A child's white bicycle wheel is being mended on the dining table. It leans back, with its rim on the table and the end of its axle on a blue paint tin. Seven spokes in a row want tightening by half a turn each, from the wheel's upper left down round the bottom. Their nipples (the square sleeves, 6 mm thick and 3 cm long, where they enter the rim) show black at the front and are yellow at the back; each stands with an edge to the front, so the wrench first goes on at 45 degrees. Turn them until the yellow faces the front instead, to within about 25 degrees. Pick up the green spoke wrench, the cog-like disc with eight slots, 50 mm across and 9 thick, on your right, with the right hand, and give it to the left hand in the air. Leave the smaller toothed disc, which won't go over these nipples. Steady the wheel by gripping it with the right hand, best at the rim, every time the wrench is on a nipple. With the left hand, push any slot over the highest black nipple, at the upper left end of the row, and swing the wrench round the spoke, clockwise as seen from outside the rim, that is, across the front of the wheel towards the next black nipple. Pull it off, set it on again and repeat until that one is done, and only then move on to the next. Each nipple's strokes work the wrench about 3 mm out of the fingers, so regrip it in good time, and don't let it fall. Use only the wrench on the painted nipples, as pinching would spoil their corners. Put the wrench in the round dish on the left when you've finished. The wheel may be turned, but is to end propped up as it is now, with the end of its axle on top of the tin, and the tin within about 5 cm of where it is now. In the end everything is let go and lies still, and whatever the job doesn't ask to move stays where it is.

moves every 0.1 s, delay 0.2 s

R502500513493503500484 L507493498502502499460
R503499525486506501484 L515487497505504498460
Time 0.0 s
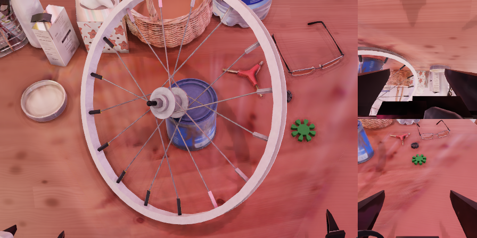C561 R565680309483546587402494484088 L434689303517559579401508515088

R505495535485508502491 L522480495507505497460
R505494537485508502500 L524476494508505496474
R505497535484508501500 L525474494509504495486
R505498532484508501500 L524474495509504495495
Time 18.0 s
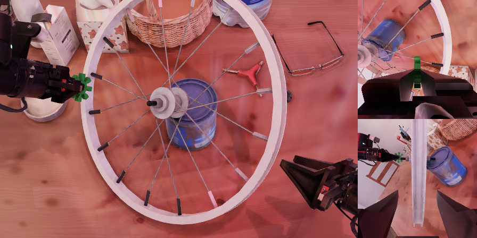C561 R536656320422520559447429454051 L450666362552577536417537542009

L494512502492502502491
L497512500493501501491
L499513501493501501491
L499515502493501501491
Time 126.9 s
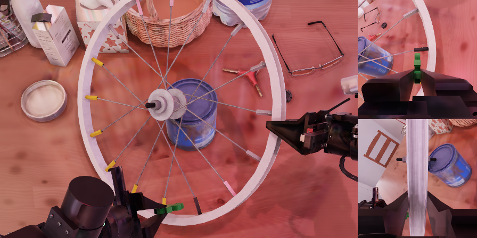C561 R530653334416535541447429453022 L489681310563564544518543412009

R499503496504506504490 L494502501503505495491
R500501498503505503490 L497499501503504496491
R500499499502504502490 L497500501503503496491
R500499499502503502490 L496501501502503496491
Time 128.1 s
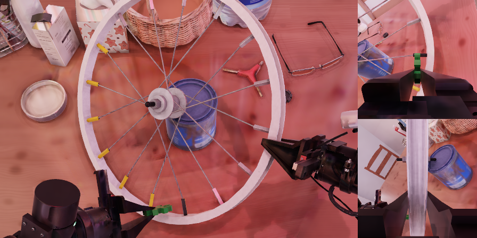C561 R529657329419527551447429454022 L484684310575552540515546413009

R502497502
R501497501
R501497501
R501497501
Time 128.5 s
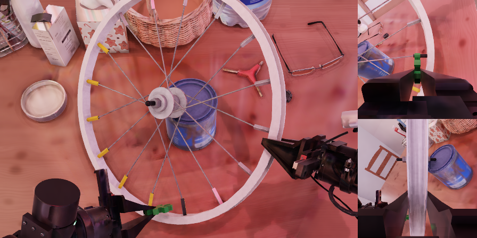C561 R529657329419527552448428455022 L484684311575552540515546413009

R500498501
R500498501
R500498501
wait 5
L504508505501502497491
L508517510501504495491
L510513508501503496491
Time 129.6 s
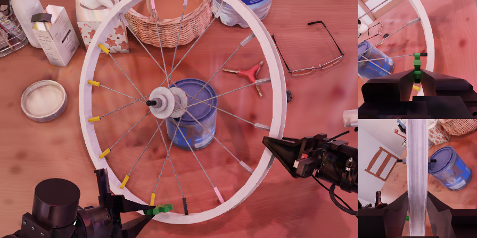C561 R529657330419526553447428455022 L484684311576552540515546413009

L510502504502502497491
L511498502
L512501502
L510501502498495506491
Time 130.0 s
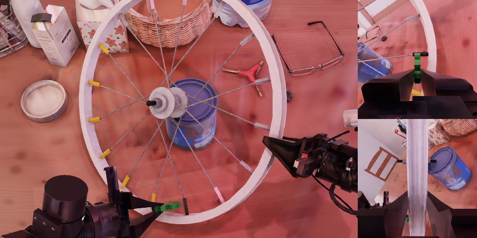C561 R529656330419526553447428455022 L488688313579548538513547413009

L507499502497491513491
L503499500496489518491
L500500498495489520491
L499500497495488520491
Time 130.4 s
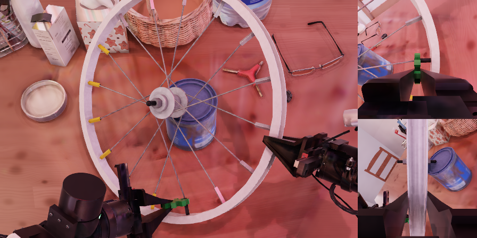C561 R529656330419526553447428454022 L491687315572556542514548413009

L498500497495487520491
R499501499 L498501497495487521491
L498501497495488521491
L498501497495488521491
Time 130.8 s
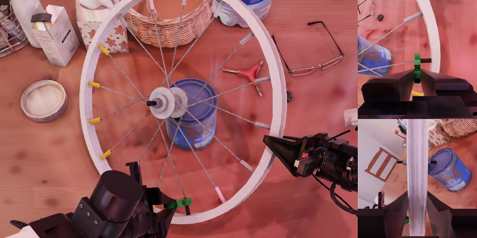C561 R530656330419526553447428454022 L493686314550573547514547413009

L498501497496488521491
L498502497496487521491
L498502497496487521491
L498502497496488521491
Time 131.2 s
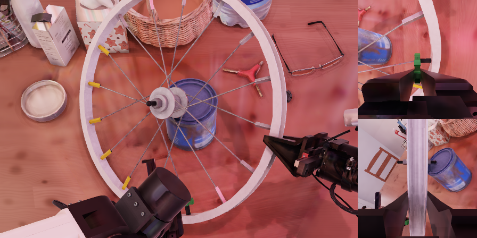C561 R530656330419526553447429454022 L494685314523585548513546412009

L498502497496488521491
L493500496499496507491
L489498494502503493491
L487494492502508486491
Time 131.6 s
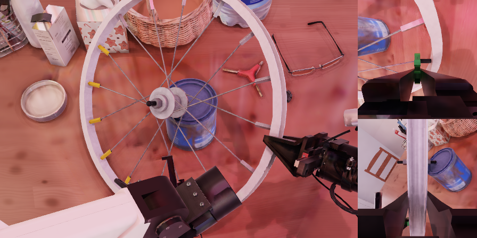C561 R530656330419526553447429454022 L495685314498589546514546412009

L487493496503508488491
L489495496503507490491
L494497497502505494491
L496498499502506491491
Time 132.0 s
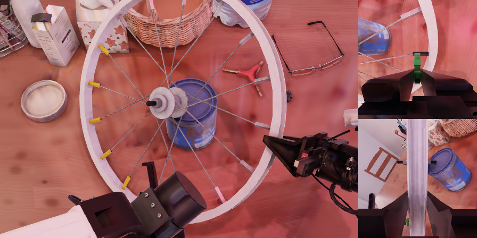C561 R529656330419526553447429454022 L491683311516587547515545412009

L496500499503508487491
L497500500504510483491
L501499501504511482491
L503499502504511481491
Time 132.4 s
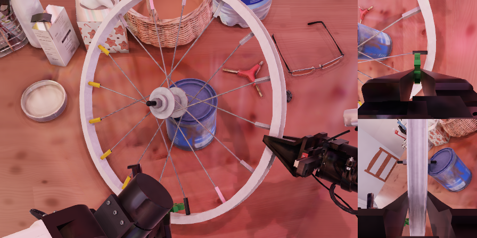C561 R529656330419526553447429454022 L490682310533582548515545412009

L503499501505511481491
L503500501505511481491
L504499502505511481491
L505500503505511480491
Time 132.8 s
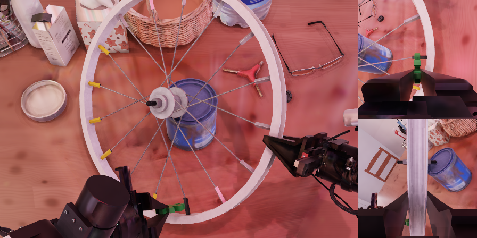C561 R529656330419526553447429454022 L489683311557569545515545412009

L505500503505512480491
L504498501504508487491
L503495500503504494491
L502497499
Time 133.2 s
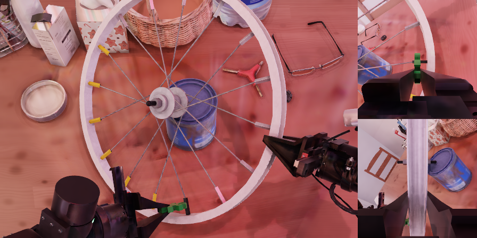C561 R529656330419526553447429454022 L490684312576551539514546412009

hold
hold
L502502499499499499491
L505502500499498498491
L506505503
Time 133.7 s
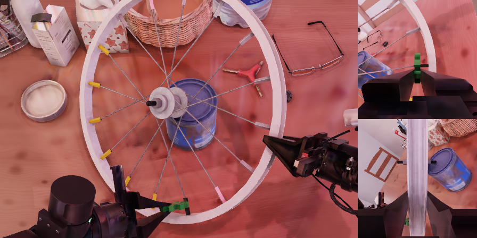C561 R529656330419526553447429454022 L491683312579548538514547413009

L506508506
L506507506498495507491
L506503504497492513491
L503501503496489518491
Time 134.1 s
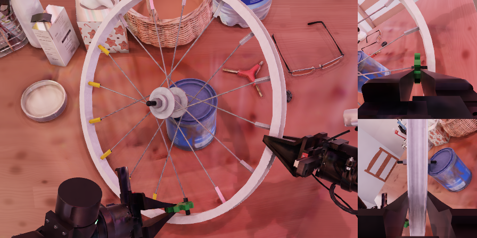C561 R529656330419526553447429454022 L493685312579548539515546413009

L502500500495489519491
L502500499495488520491
L502500499495488520491
L502501499495488520491
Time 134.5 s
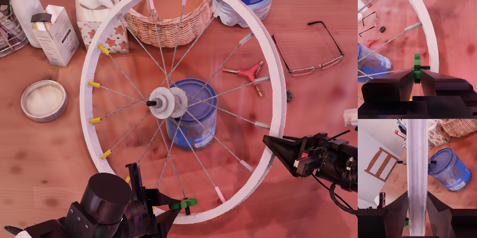C561 R529656330419526553447429454022 L495685314561565545515546413009

L502501499495488519491
L502501499496488519491
L501501499496488519491
L501502499496488520491
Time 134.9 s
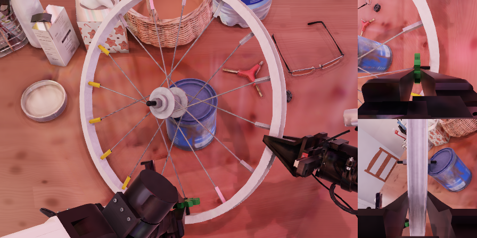C561 R529656330419526553447429454022 L496685314536580548515546412009

L501502499495488520491
L501502499495488520491
L501502499496488520491
L500498497499496505491
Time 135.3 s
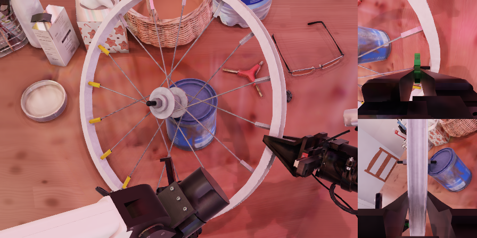C561 R529656330419526553447429454022 L498685314508588547515545412009

L498494495502504490491
L498488492503509482491
L500484491504511482491
L492490494504510483491
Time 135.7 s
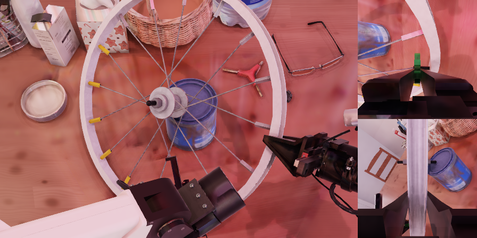C561 R529656330419526553447428455022 L498684313506588546517545412009

L484496497504510483491
L480503500505510482491
L482506502505511482491
L491504502504507488491
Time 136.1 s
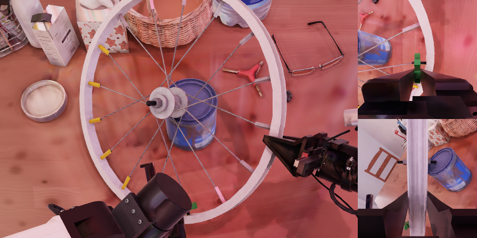C561 R529656330419526553447428454022 L494681310533582547517544412009

L495504503504507489491
L494506504504507488491
L493508505503507489491
L498505505504507489491
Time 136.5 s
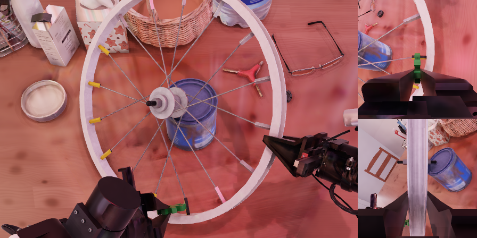C561 R529656330419526553447428454022 L489684310551572546517545412009

L500504504504507489491
L500504503503506489491
L500502503503505491491
L502502503503507488491
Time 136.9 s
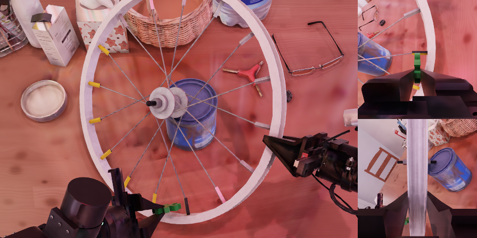C561 R529656330419526553447429454022 L487687312564563544516545412009

L503503503504509485491
L503502502503507487491
L504497501503504493491
L503496501502501497491
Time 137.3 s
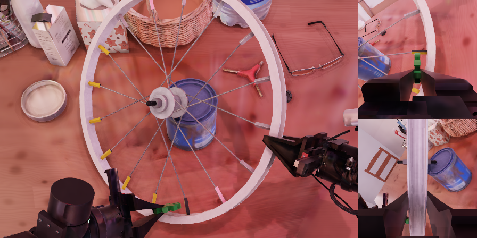C561 R529656330419526553447429454022 L487689313576551540516545412009

hold
hold
hold
hold
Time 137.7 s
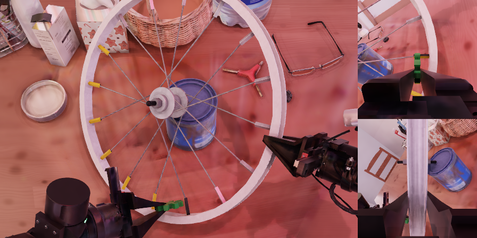C561 R529656330419526553447429454022 L488688314579547540516547413009

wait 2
L505501500
L511502501
L510500503499496506491
L507497504498492513491
L503497502496490518491
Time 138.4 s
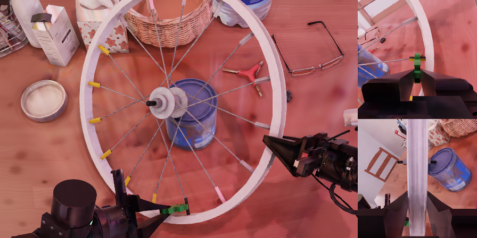C561 R529656330419526553447429454022 L491689313579548539515546412009

L500498500496489520491
L500498499496489520491
L500498499496488520491
L500498499496488520491
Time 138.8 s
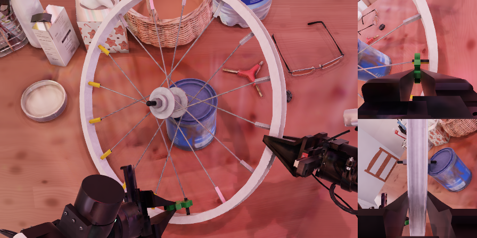C561 R529656330419526553447429454022 L493687314562565545516546413009

L500498499496488520491
L500499499495489520491
L500499499495489520491
L500499499496488520491
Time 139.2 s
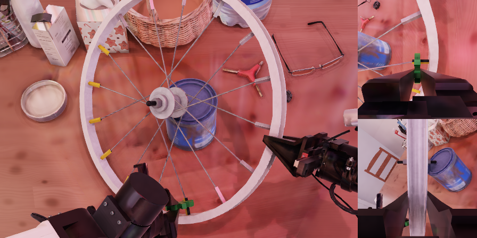C561 R529656330419526553447429454022 L494686313537580548515546412009

L500499499496488520491
L500499499496488520491
L500500499496488520491
L496498497499496506491
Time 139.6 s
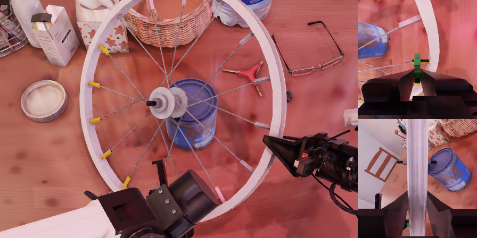C561 R529656330419526553447429454022 L495685313509588546515545412009

L491495496502504491491
L489492493503509484491
L489491494503509487491
L491493497503507490491
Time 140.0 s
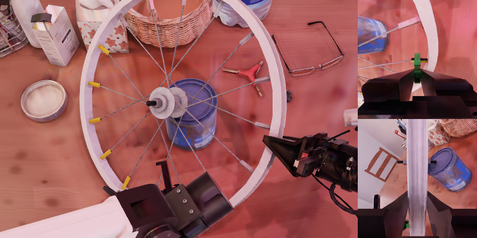C561 R529656330419526553447428454022 L494684312507588546517545412009

L494496499502505495491
L496498500503506492491
L496499500504508487491
L497498502505510483491
